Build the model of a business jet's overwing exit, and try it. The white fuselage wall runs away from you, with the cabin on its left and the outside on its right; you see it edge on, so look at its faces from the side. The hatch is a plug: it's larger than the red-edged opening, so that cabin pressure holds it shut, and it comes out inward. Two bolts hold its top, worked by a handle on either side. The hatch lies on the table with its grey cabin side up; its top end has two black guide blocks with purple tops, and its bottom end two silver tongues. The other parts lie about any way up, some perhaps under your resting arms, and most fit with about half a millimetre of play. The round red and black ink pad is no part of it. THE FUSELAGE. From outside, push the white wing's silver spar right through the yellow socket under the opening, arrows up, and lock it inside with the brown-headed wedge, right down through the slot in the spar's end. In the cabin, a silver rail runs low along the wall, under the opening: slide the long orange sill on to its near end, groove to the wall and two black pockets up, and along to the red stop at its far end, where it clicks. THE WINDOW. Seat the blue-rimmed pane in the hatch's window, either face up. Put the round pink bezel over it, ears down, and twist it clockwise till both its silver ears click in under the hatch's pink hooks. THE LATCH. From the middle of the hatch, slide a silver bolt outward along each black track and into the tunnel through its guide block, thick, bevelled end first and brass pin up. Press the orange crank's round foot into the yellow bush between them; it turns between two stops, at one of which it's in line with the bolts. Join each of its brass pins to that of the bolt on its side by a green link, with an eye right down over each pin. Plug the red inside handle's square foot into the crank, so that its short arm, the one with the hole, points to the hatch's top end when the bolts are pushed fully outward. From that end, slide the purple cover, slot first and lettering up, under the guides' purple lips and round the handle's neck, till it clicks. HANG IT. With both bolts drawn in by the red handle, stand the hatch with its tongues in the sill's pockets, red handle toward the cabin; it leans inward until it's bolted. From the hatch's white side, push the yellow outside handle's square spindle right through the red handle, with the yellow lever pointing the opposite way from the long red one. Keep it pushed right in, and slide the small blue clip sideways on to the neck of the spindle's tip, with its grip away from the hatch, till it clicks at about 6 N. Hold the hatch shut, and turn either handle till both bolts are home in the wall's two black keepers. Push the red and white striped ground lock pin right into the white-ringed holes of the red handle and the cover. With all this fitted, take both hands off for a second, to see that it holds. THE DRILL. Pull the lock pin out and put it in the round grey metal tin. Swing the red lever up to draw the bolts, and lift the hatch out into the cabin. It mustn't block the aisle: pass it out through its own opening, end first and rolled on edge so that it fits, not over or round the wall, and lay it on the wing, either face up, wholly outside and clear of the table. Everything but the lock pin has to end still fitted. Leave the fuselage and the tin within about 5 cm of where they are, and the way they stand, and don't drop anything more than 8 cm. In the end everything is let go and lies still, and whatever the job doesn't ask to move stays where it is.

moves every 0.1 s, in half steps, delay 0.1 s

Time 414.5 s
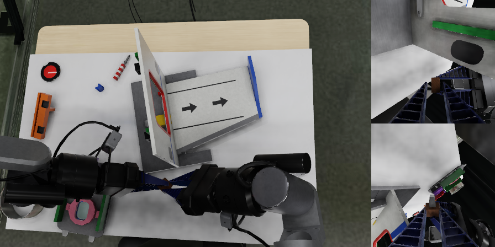C577 R462690254422563501457447427024e522626189 L462690255579561498560423520029e356603260

L500500500500502502471
L500498500500500500484
L498502500500500500488
L498502500500500500488
L498502500500500500488
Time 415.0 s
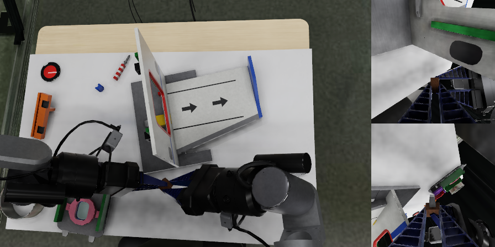C577 R462690254422563501457447427024e522626189 L462690255579561497560423520014e357602261

hold
hold
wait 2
R500500498500500500514
R500500498500500500510
R500500500500500500506
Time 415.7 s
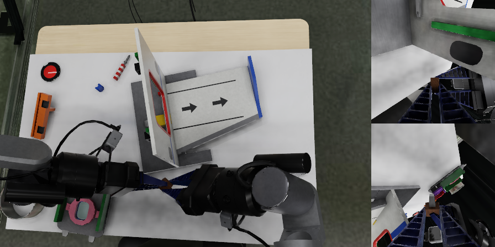C577 R462690254422563501457447427029e522626189 L462690255579561498560423520013e356602261

hold
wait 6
R518488499
R536474498
R548466500
R548466500
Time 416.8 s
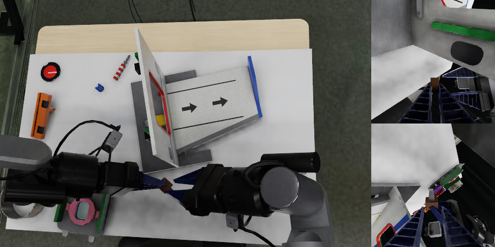C577 R466687254422562501457447427033e525625189 L462690255579561498560423520013e357602261

R544474504511486489500 L497488512512510503490
R542482506521472481500 L491476526524520505490
R539484512529464479500 L490478543534530506490
R537488512531462476500 L486492547538534508490
R537488510531462474505 L488496549540536508490
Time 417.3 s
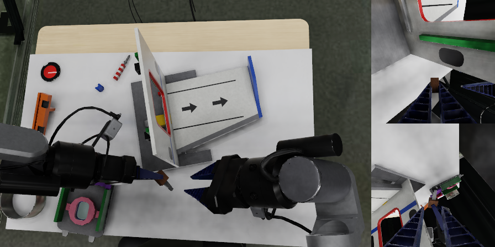C577 R476682255429570497465461415033e532622191 L460687259577564497564423501013e358596267

R537488510531462474505 L488496549540536508490
R537488512533462476505 L488494549540534508490
R535488512533460476500 L486494549540534508490
R537488510531462474500 L486496547540536508490
R537486512531462474500 L486496549540536508490
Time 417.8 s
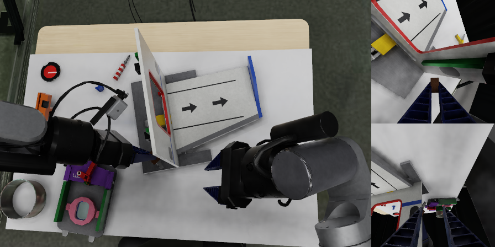C577 R486679258449586499495496400038e541618196 L456686273571571498561438450013e364584275

R537486512531460476505 L488496549540534508490
R535486512531460476505 L488496549540534508490
R537488512531462474505 L488496549540534508490
R535488510531462474500 L487496551542534508490
R534488508531462476500 L487496551541534510490
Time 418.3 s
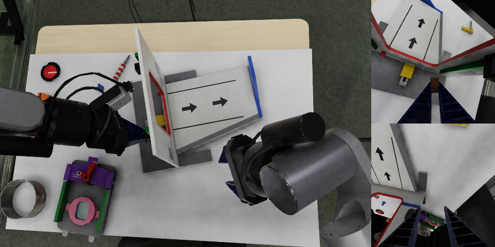C577 R496676262469594510532521408044e548612197 L452686285566575503541468415013e368577278

R534486508531462476500 L485494551541532510490
R536488508529462477500e529462482 L488504547537528510490
R535488510529462477500e527460481 L490516539530524508490
R537488510531462474506 L495540522516514503490
R534488506531462476506 L498558508
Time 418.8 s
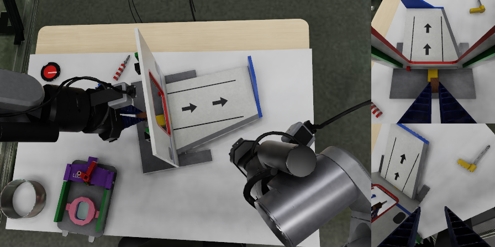C577 R506673266483594529566533433046e555603193 L449688296562577511518500402014e369577279

R532488506529462477505 L502540500
R536488508529464475500 L504510502
R534486508529464477500 L506496504
R534488506529464477500 L504498502
R536488508529462477505 L504498502
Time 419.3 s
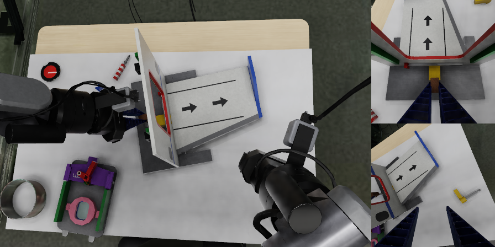C577 R514669269489586550591529470052e558592183 L448694296562577511517500401014e369583277

R536490506529462477505 L504498502
R540490506529464475505 L504498502
R538492504529466475500 L504498502
R538492506529464475500 L504498500
R540492506527464475500
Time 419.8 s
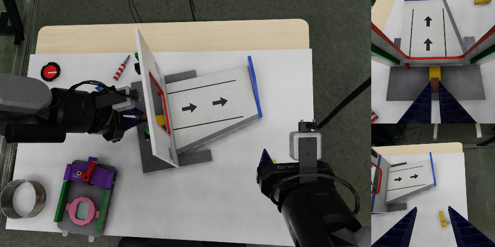C577 R523665272486571569599511509058e558580174 L448694297562577511517500401014e369583277

R528496501515480485500
R512502497504496496500
hold
hold
hold
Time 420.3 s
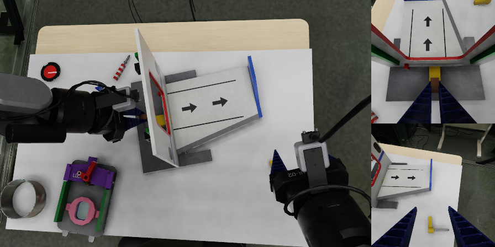C577 R527665273483566574598501522058e557576172 L448694297563577511517500401014e369583277

hold
L500506500
L500510500
L498516500
L498516500
L498510498
L498504498
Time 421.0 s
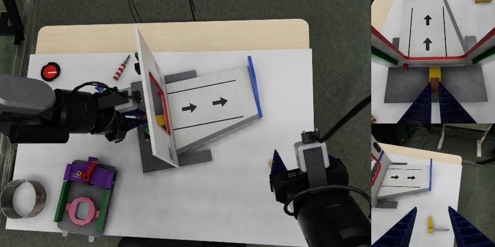C577 R527665273483566574598501522058e557576172 L449696297563577511517500401014e370585277

hold
hold
L498504498
L498504500
L498508500
L500510500
